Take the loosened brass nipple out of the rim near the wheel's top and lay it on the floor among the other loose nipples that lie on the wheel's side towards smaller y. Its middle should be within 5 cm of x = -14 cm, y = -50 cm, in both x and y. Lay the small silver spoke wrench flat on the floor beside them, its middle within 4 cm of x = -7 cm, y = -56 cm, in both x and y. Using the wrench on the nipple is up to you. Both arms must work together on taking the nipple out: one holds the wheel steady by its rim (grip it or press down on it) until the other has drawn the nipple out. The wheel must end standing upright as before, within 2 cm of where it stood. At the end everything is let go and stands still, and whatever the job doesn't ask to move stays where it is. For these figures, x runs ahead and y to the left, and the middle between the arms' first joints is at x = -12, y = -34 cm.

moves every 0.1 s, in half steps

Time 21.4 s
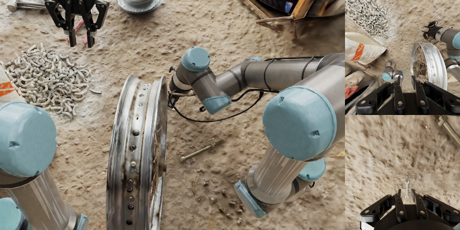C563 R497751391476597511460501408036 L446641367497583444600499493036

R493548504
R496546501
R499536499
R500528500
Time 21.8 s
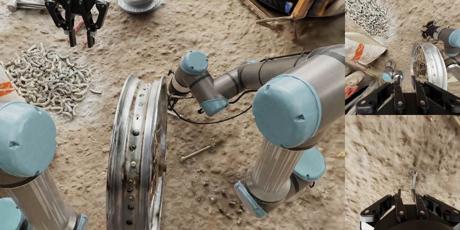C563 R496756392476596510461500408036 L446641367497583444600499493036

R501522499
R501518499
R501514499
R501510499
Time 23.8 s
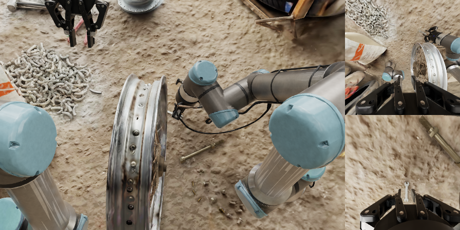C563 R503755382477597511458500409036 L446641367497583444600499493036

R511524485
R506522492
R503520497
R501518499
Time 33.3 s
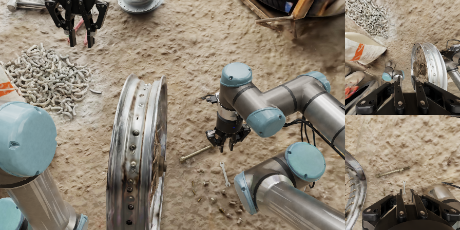C563 R542732337505597475598499519028 L446641367497583444600499493036

hold
hold
hold
hold
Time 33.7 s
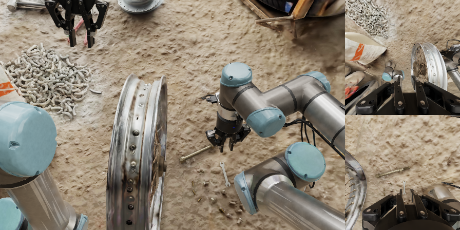C563 R542732337505597475598499519028 L446641367497583444600499493036

hold
hold
hold
hold
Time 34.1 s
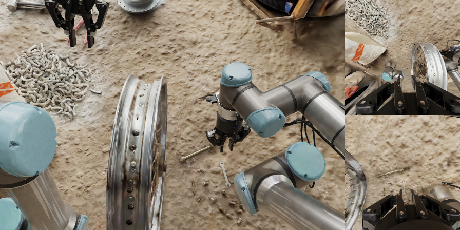C563 R542732337505597475598499519028 L446641367497583444600499493036

done
